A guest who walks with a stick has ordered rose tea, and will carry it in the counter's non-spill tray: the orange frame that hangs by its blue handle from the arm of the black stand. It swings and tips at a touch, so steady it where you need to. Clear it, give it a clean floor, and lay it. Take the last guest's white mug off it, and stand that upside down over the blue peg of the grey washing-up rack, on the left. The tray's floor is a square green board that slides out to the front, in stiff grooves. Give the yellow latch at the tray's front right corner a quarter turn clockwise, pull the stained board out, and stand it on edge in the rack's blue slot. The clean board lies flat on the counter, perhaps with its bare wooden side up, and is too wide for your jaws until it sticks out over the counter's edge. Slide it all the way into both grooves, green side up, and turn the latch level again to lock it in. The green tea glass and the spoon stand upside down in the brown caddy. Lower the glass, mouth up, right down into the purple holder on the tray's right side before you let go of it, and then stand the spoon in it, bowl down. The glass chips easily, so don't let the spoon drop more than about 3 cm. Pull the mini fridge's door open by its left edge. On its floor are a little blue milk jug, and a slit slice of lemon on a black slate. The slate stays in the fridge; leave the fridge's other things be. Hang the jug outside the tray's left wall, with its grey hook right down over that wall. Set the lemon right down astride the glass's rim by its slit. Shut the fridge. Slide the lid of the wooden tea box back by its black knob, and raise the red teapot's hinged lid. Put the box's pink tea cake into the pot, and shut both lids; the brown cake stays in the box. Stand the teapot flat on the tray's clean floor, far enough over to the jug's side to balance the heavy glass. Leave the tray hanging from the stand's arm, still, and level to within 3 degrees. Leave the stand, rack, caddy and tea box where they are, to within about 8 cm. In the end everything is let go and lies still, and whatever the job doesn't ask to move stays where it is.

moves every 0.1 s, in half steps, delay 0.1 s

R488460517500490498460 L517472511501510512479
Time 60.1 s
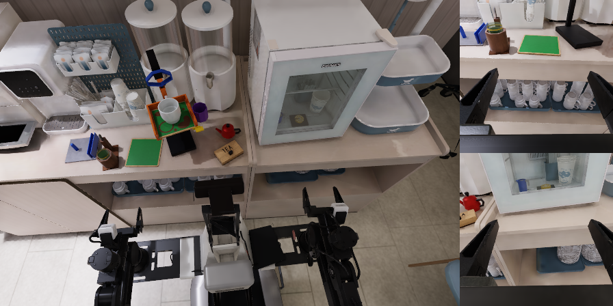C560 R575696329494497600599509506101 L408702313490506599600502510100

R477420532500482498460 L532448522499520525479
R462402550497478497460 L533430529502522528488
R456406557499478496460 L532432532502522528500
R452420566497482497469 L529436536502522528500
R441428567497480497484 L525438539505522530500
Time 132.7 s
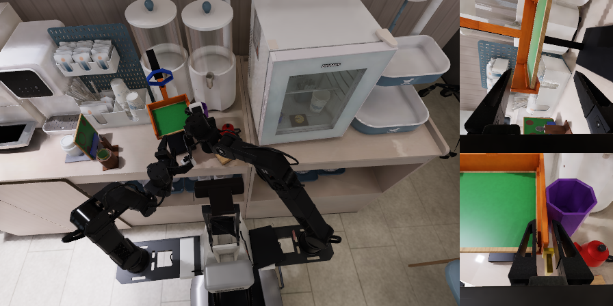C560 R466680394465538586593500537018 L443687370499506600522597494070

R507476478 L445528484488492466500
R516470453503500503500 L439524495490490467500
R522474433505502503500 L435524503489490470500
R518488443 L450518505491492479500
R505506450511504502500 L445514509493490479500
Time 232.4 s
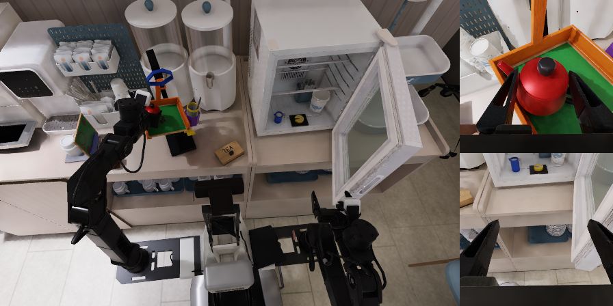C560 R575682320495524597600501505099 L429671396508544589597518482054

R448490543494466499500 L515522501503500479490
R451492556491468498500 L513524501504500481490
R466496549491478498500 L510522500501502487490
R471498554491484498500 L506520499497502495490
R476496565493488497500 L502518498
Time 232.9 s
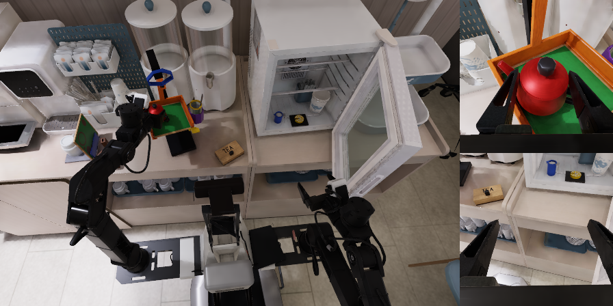C560 R564679330471528591595501531099 L432672397515537592598505482054

R481498578493492497500 L500516498
R485504553494492499500 L500518498
R487506552496494499500 L500516498496500501518
R496504564 L500516498496500501518
R492506572496498499500 L500512498496500501516
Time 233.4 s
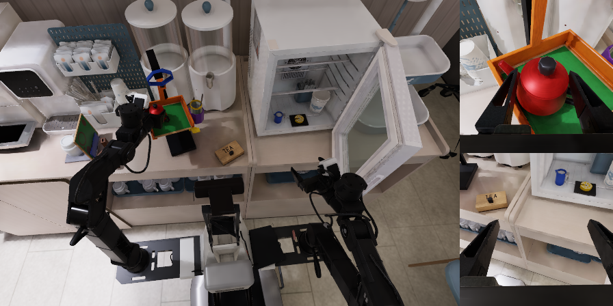C560 R560678345465530589593500537099 L432672397515537592598505482062

R494512573 L502512500
R497512577496502499500 L504506501
R498514574 L507502503
R500518572498502498500 L507500503
R502520573498504500500 L509498504
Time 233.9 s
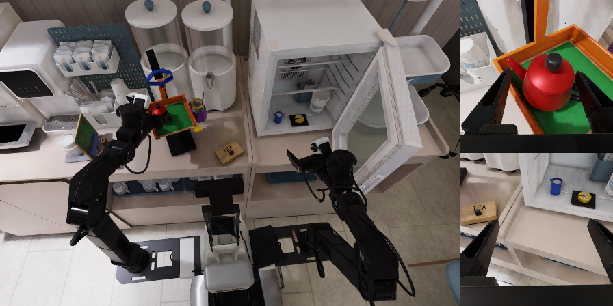C560 R560679362466532588593500536099 L432672396515538591598505482071

R504522571 L507498505
R506530570498506498500 L501484479
R508532570498506498500 L495470452
R507536566498506500500 L492456438
R508542564496506501500 L493452434
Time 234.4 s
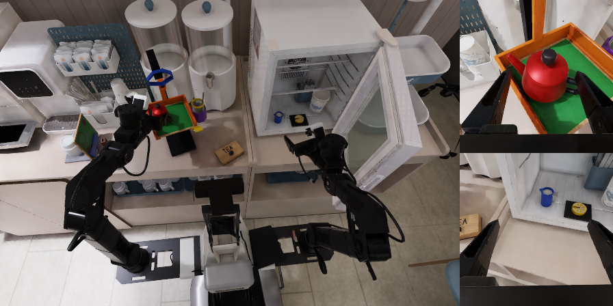C560 R561683379469531590594499533099 L432669392515538591598505482071

R510546561496506501500 L492462436
R511546557496506501500 L492466440
R508534537496506501500 L495474460
R506532527496504499500 L500488484
R505528523498504500500
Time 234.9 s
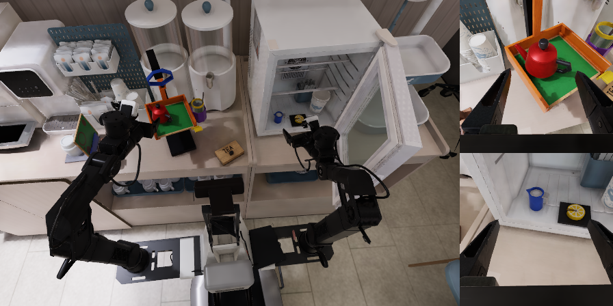C560 R563692391473532591596499529099 L430660379515538591598505482071

R505530523
R506528519
R506522515496504501500
R505518513
R501516512
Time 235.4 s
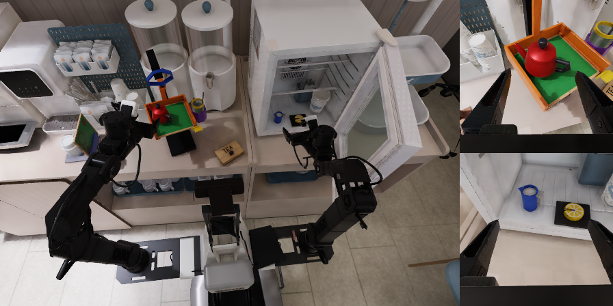C560 R564697396475533591596500526099 L431660379515538591598505482071

R501516512
R501516512
R502514510498502498500
R501508506
R500504502
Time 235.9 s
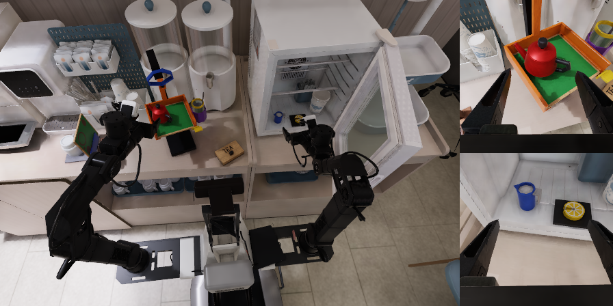C560 R564699398476534591597500525099 L431661379515538591598505482071

hold
hold
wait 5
R485514522504510501461
R467528542509520502461
R450542548507518503473
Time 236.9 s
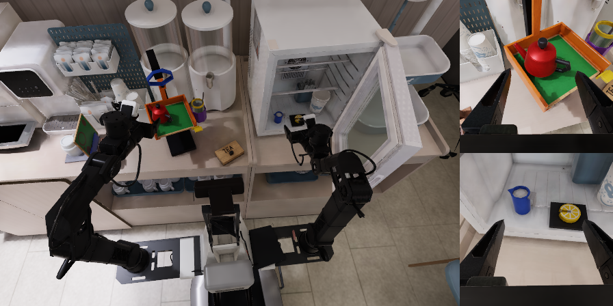C560 R564700401483531593598499519078 L431661379515538591598505482071

R451548548504516501492
R457540553506516501500
R462530548507512503500
R472524541504506501500
R487518540
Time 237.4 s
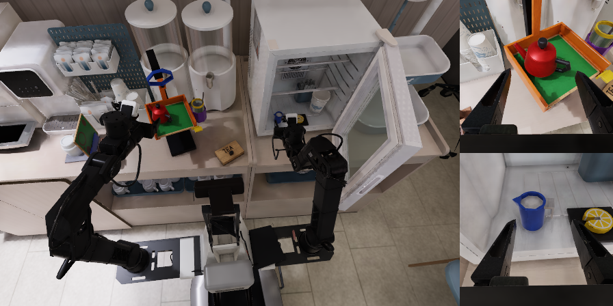C560 R555710413496527596600499504062 L431661379515538591598505482071

R494514545
R496516546
R500510529500502502460
R503504512500502502460
R500500502500500500460
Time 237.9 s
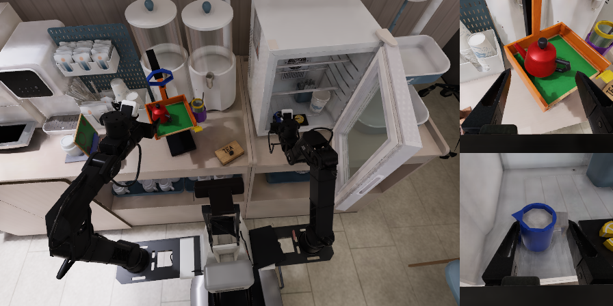C560 R554713421498526596600499503047 L431661379515538591598505482071

R500498500500500500460
R500496500502500500460
R500498500502498502460
hold
hold
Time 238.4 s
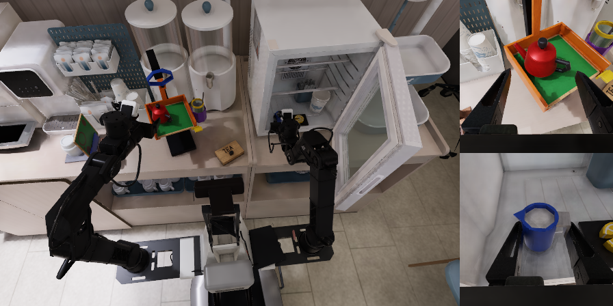C560 R554713422497526597600500503045 L431661379515538591598505482071

hold
hold
R497478486498500498490
R496460474
R489458451497498497490
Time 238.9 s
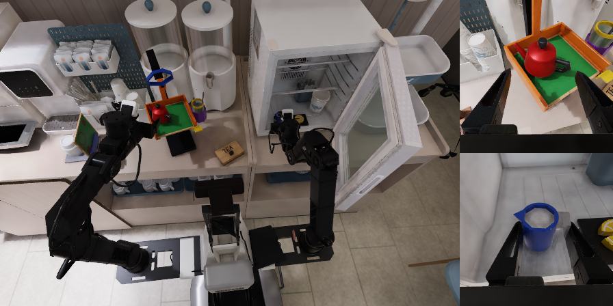C560 R554712420497528596600499503045 L431661379515538591598505482071

R482472432494498493490
R480492421490496490490
R482496420491494490490
R486498421492494492490
R488502421491494490490
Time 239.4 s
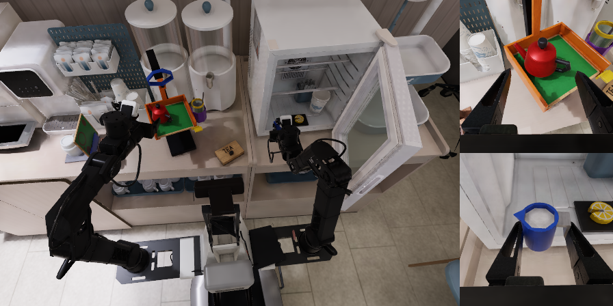C560 R551707404497533594600494506045 L431661379515538591598505482071

R471504429492486492490
R456506434492478494490
R455508445494476493490
R443508464497472497490
R430508479498468500490
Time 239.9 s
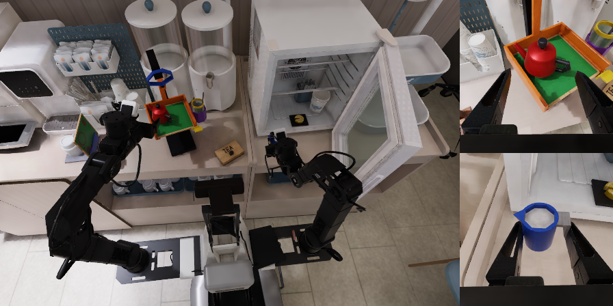C560 R543709389487539591597488520045 L431661379515538591598505482071

R442504489500476502490
R440506497501478504490
R430506506504474507490
R430508508504474507490
R431510514504478507490
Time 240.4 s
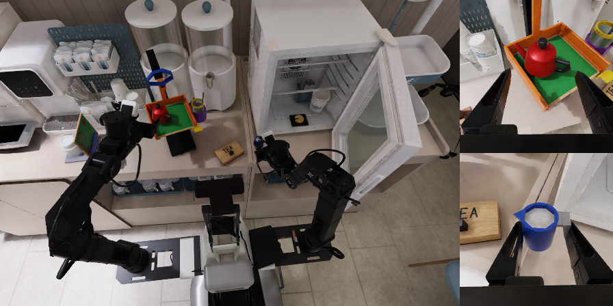C560 R528711388465538586591491541045 L431661379515538591598505482071

R428510518505478511490
R429510520505478511490
R454508513502486508490
R461506509503490505490
R463504508504490507490
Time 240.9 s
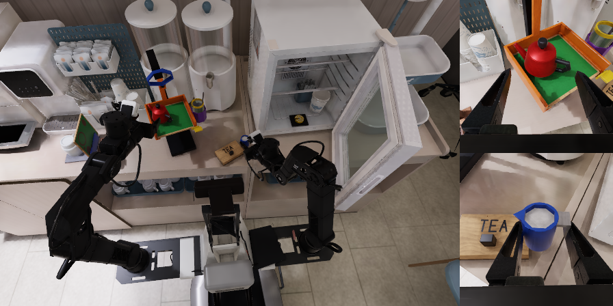C560 R514713391450533580584496554045 L431661379515538591598505482071

R461508507504488507490
R471510507501490506490
R475506506501492506490
R479502505503496503490
R480502503503496503490
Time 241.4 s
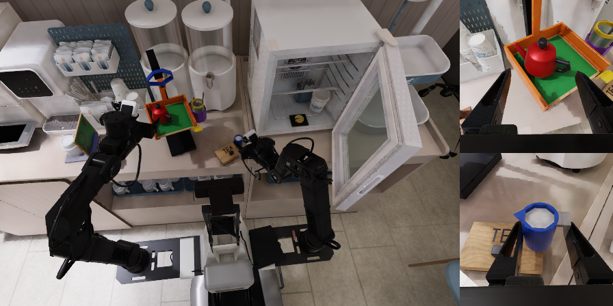C560 R507715393442529577580498560045 L431661379515538591598505482071

R480502503501494504490
R482502504501494504490
R484500504
R490500500
R494498499
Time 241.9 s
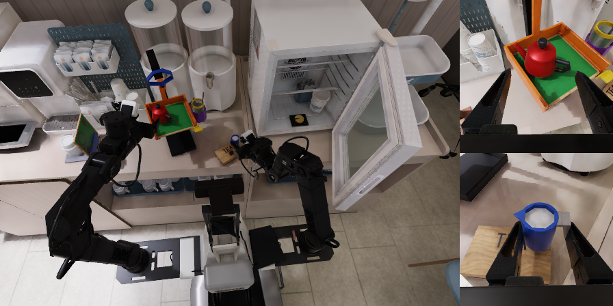C560 R504716393440527575578499563045 L431661379515538591598505482071

R496498499
R496498501
R496498501
R496498501
hold
hold
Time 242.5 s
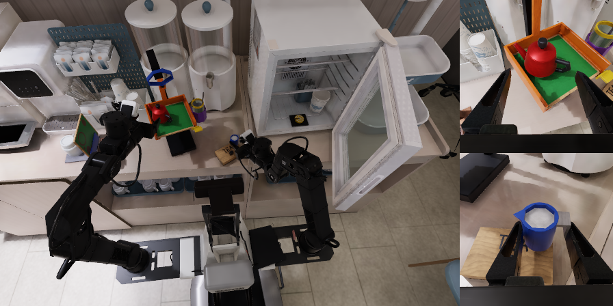C560 R503716393439526575577499563045 L431661379515538591598505482071

hold
hold
R502504498 L523516495498502500488
R503510497 L549534489495504503488
R503514495 L564546483491506506493
R503516495 L565550479491508506500
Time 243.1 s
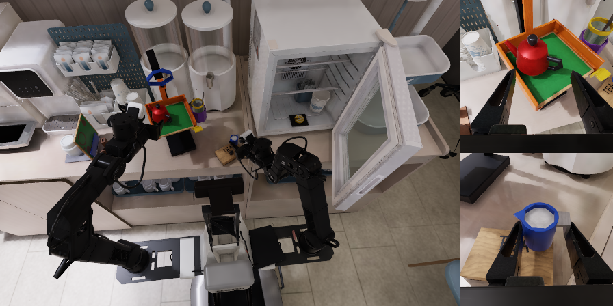C560 R503716393439526575577499563045 L436663378515539591598506481060

R505516495 L565548477493508506500
R505514497 L562548476493508506500
R503510497500500500517 L563550479495510505500
R502504500500500500517 L563552481497510503500
R502500500500500500515 L562554484497510503500
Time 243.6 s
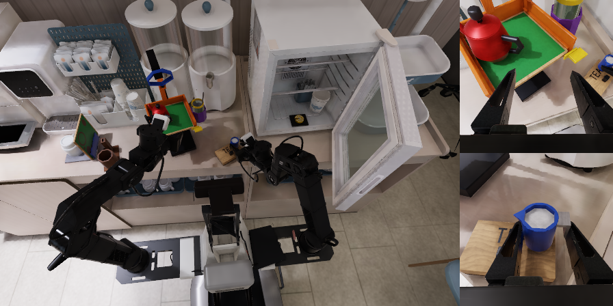C560 R503719393439526575577499563051 L451673373519544588596509475060

L561556490498512500500
L560556494500512498500
L557558497500510498500
R518486480 L555560500500512498500
R531470458498502500500 L556560502501514496500
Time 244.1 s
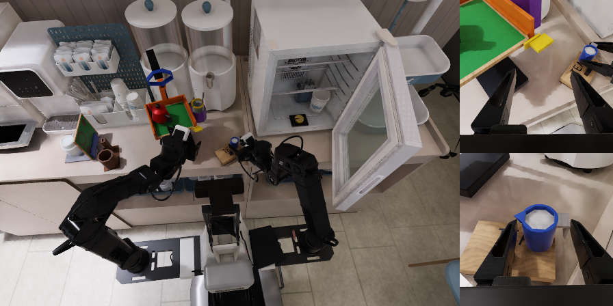C560 R504719392439526575577500563059 L466685372527543586594508466060

R539454448 L554562502501514494500
R525468466 L533544501499510496500
R512462471497508507500 L532542505501510496500
R503452469494514512500 L543540511506512492500
R497430460495516513500 L554554512505514493500
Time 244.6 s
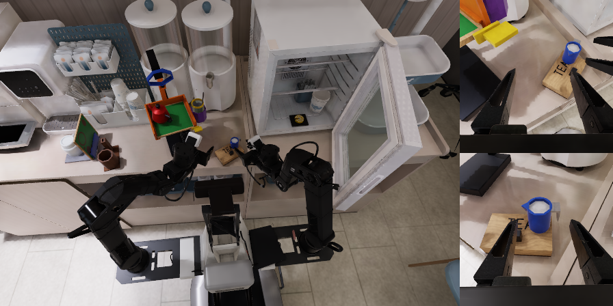C560 R509711383441526577580504560059 L477694373538538584591503458060

R498448472498510509500 L534548505500510498500
R506450474500508508500 L534540513503510495500
R523446474496512511500 L544534523510514491500
R527430467497514513500 L553550527508516492500
R544442494501510506500 L549562526509516494500
